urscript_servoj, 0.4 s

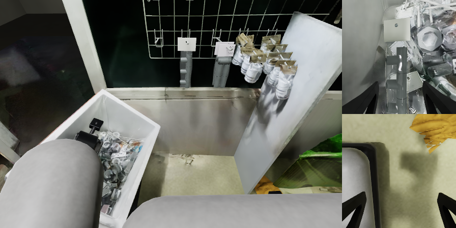R joints 56 32 18 -136 13 69 -3, 189 -301 280, 14 -9 -99, 1 -100 9, 89. L joints 13 35 8 -110 -7 60 -15, 481 430 392, 47 32 -82, -13 -90 -42, 55. Torso joints 280. Base. Camera 64 64 1012, 70 1 -72, -1 -100 -2
servoj([0.9691, 0.5518, 0.3088, -2.3811, 0.2317, 1.1961, -0.0569]) # right
rq_move(2) # right
servoj([0.2198, 0.6075, 0.1333, -1.9142, -0.1256, 1.0406, -0.2596]) # left
rq_move(98) # left
set_torso([0.280])
set_base([0.000, 0.000, 0.0000])

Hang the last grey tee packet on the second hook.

servoj([0.1860, 0.5859, 0.1211, -1.8286, -0.1371, 0.9867, -0.2557]) # left
rq_move(95) # left
